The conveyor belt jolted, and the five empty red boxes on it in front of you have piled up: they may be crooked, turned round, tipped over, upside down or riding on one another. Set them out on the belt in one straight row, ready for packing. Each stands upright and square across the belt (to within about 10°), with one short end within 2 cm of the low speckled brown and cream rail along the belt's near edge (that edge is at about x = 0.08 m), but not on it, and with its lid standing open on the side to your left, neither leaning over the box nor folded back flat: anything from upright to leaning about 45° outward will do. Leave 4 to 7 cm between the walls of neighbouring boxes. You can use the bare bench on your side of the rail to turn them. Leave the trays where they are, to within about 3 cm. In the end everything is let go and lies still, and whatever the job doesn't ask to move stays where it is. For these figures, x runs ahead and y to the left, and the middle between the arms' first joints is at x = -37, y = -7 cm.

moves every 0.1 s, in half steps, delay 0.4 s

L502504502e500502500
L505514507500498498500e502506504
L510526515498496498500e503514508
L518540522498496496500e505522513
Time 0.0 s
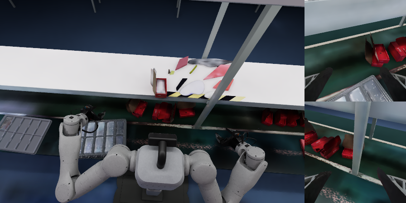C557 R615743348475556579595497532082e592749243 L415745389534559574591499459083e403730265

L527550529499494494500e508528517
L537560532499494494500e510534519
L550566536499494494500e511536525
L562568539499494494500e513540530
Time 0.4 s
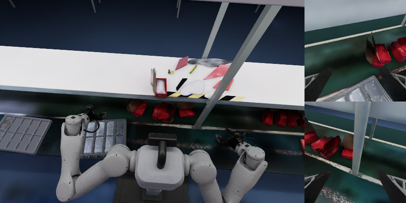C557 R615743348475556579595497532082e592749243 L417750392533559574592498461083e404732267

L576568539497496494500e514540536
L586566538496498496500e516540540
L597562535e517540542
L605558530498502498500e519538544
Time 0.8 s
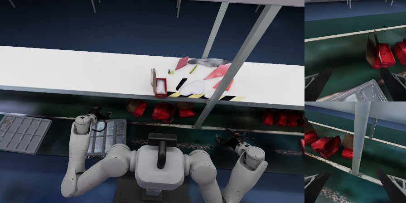C557 R615743348475556579595497532082e592749243 L425764399530559575594495466083e406739272

L610554526496502500500e519536548
L612544521e519532550
L611536514498506502500e519528548
L608532508500506504500e517524546
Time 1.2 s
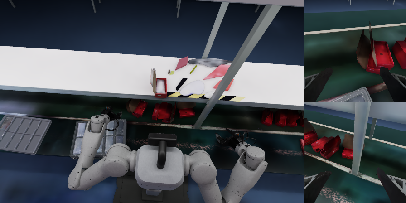C557 R615743348475556579595497532082e592749243 L442779406529561574595493468083e409746279

L598524505501506506500e517520544
L589518500499508506500e516516540
L575512498501506506500e514512536
L559508497502504504500e511508529
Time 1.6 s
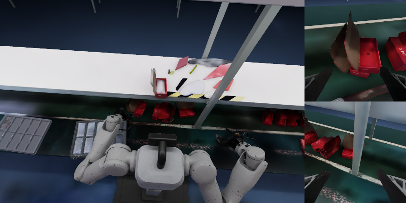C557 R615743348475556579595497532082e592749243 L463788409529563572594495467083e412751288

L547506495502504502500e508506521
L526500499e504504515
L512500499e503502506
L504498500
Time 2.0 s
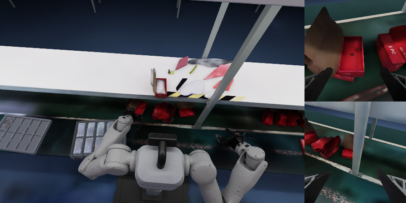C557 R615743348475556579595497532082e592749243 L478792408528565571593499464083e415754295

hold
hold
hold
L512518521500500502460
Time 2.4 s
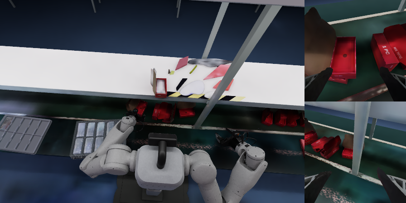C557 R615743348475556579595497532082e592749243 L481792408529564571593500463083e416755298

L519538544500500502460
L519536544500500500460
L517534546500500498476
L521540551500500498488e521506549
L517536544e519502544
L519534544
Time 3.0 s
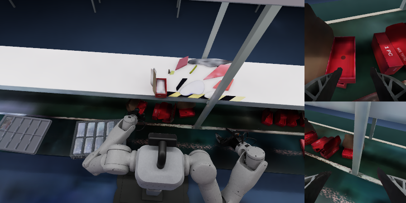C557 R615743348475556579595497532082e592749243 L484798414528565571593501463039e419757302

L521540551
L519538544
L511518527
L506508515
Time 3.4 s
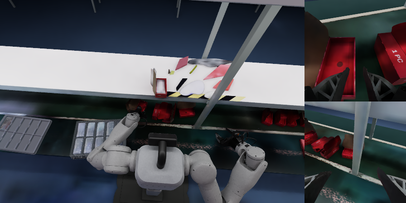C557 R615743348475556579595497532082e592749243 L487805423528564571593500463028e424758310

L501504506500500500473
L502502500500500502473
L500502500500500500486
hold
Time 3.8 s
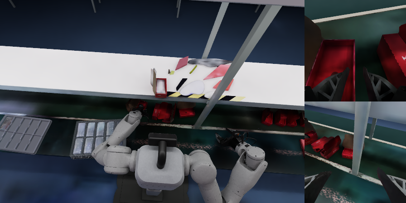C557 R615743348475556579595497532082e592749243 L490810429528564571593500463028e428759315

hold
hold
L499470488
L499438476
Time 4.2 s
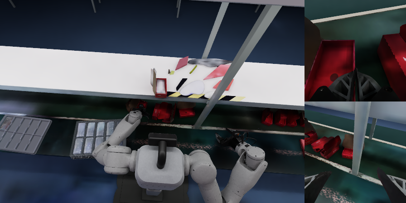C557 R615743348475556579595497532082e592749243 L490810429528564571593500463002e427759315

L475416469507506495499
L450416464511512487499
L430424460511514487499
L430426456510514487499
L432426456511514489499
L434428456511512489499
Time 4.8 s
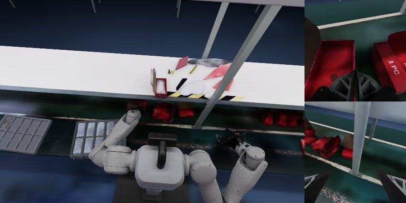C557 R615743348475556579595497532082e592749243 L487796423535560572591496459002e420755310

L435430454509514489499
L437430455509514489499
L459466471505508494499
L485502486
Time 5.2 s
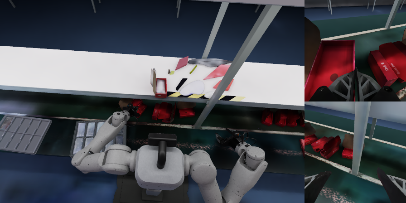C557 R615743348475556579595497532082e592749243 L475779415549549572585490449002e404741299

L498506496
hold
hold
hold
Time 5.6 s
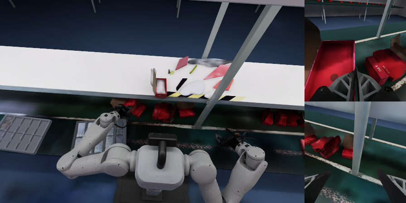C557 R615743348475556579595497532082e592749243 L467771409556543571581488443002e396728292

L495498506502498502499e502506498
L480504518504494504499e511522495
L458514534505486507499e521546490
L438522547507478509499e536566488
L428534554507474509499e549582489
L421546556503470508499e565592495
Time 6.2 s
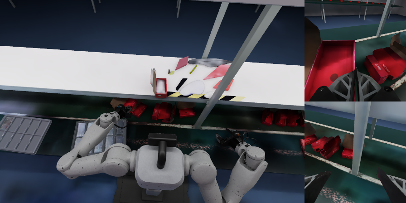C557 R615743348475556579595497532082e592749243 L465771411554544572582490444002e398731291

L424562550497466508499e580596503
L437574545495466506499e591592510
L456586535490468503499e601586517
L477594526484470500499e606574524
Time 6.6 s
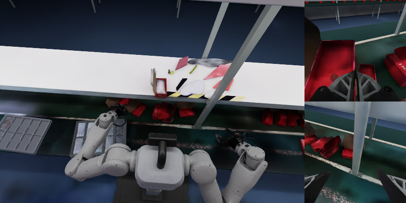C557 R615743348475556579595497532082e592749243 L450779420537545581591499459002e407745290

L502590518482476498499e606562528
L521584510482480498499e599546529
L531570508484486496499e586534526
L532552504486490496499e566522521
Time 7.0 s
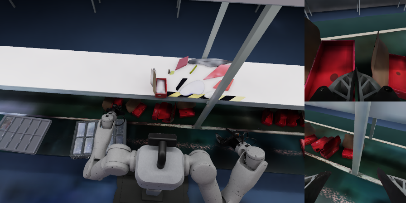C557 R615743348475556579595497532082e592749243 L439798427515554583598503481002e425761293

L522528502492494497499e541512515
L512508503e517504506
L504502502
hold
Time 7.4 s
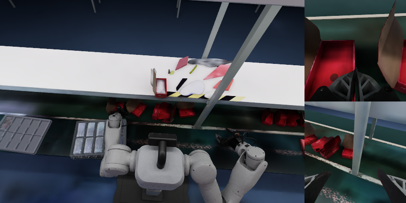C557 R615743348475556579595497532082e592749243 L442813428507564577600501491002e440769297

hold
hold
hold
hold
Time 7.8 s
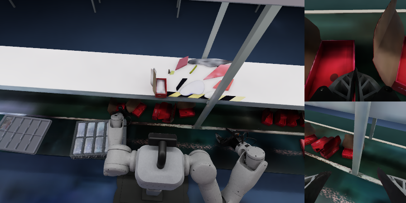C557 R615743348475556579595497532082e592749243 L444814428506564576600500492002e444770298

hold
L500518500
L500536498
L502534496
L502520498
L500506500500500500515
L500502500500500500515
L502500500500500500511
hold
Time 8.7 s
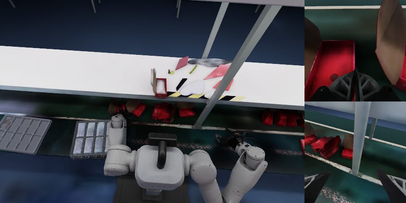C557 R615743348475556579595497532082e592749243 L444820428506564576600500492002e445770298

hold
hold
hold
L500482498
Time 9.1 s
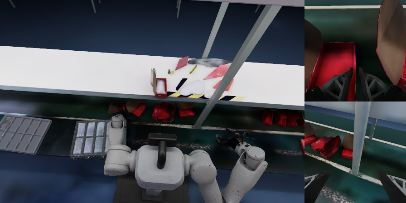C557 R615743348475556579595497532082e592749243 L444820428506564577600500492015e445770298

L500462498
L516448500
L532446502
L523432470
L505420438
L514418429518500498511
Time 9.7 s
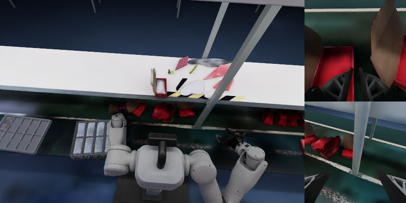C557 R615743348475556579595497532082e592749243 L445813428506564576600500492015e445770297

L537420438532500498511
L531466455517500496507
L510498479
L500504496
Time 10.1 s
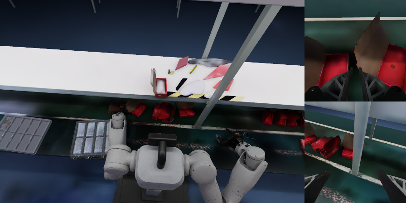C557 R615743348475556579595497532082e592749243 L449796420506559581600500492020e447770290

hold
hold
L521508508500508500500e491500509
L575524529498528500500e468498537
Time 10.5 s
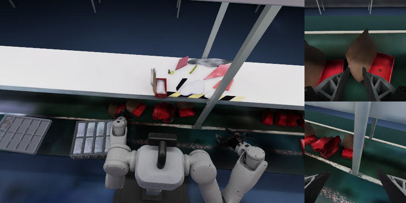C557 R615743348475556579595497532082e592749243 L453792415507552585600500492026e448770282

L626546540494550499500e438492570
L631566535489560505500e417480591
L589584518485556512500e413468593
L538582504484542514500e425464580
L502556502490524513500e450470551
L492522503497510508500e477486524
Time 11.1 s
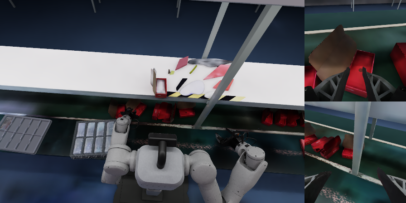C557 R615743348475556579595497532082e592749243 L475801420532556576593497463026e440768291

L496502504
hold
hold
hold
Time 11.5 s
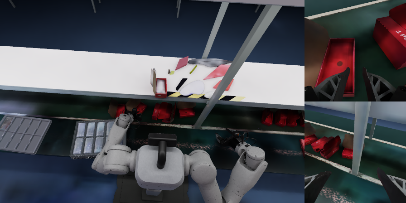C557 R615743348475556579595497532082e592749243 L480813420542564564584500445026e429763302

L510516515
L523532533
L530538540
L532534542
L521522529
L514510518
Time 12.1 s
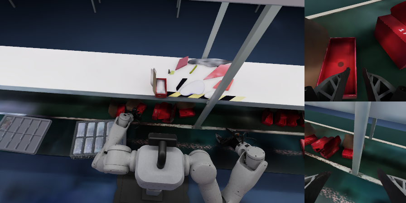C557 R615743348475556579595497532082e592749243 L481816423542564564583500445026e430763305

L505502509500500500474
L504500502500500500474
L502500500500500500487
hold
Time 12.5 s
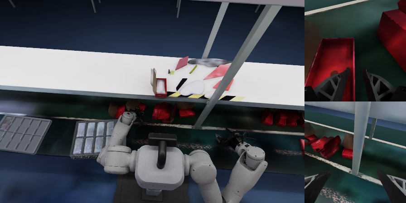C557 R615743348475556579595497532082e592749243 L485821429542564564583500445026e435764311

hold
hold
L502470500
L502440500
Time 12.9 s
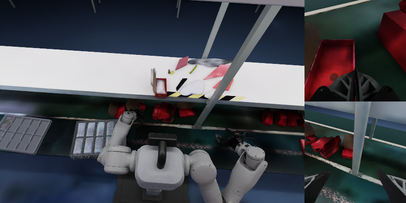C557 R615743348475556579595497532082e592749243 L486821429542564564583500445002e435764312

L497416490502484498499
L491412475502468500499
L505450472500480498499
L511482487502494496499
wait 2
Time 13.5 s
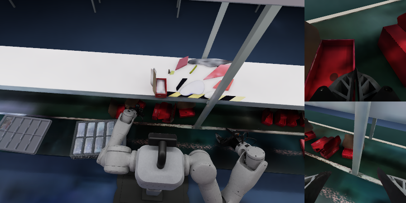C557 R615743348475556579595497532082e592749243 L484808427533565568589501455002e436765309

L500496504
L500496504
L500496502
hold
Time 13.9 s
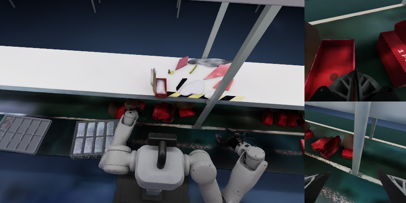C557 R615743348475556579595497532082e592749243 L485806425533565569590500457002e438767304

hold
hold
hold
L496504504500494498499e510504497
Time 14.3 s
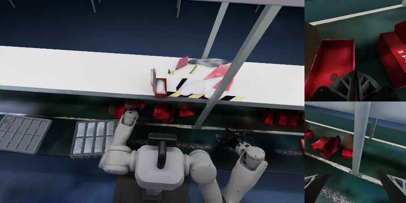C557 R615743348475556579595497532082e592749243 L485806425533564569590500457002e439767304

L483512512502480498499e538514484
L469530511504464498499e572524470
L462546498502454496499e591524458
L464554482496456496499e587518459
L476544479494470497499e562508471
L493522487496488498499e528504487
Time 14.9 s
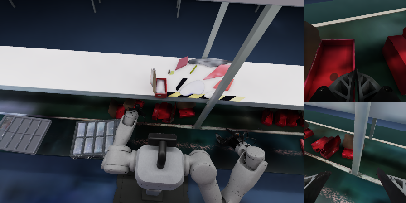C557 R615743348475556579595497532082e592749243 L481807428522562576596502471002e445769302

L501506494
hold
hold
hold
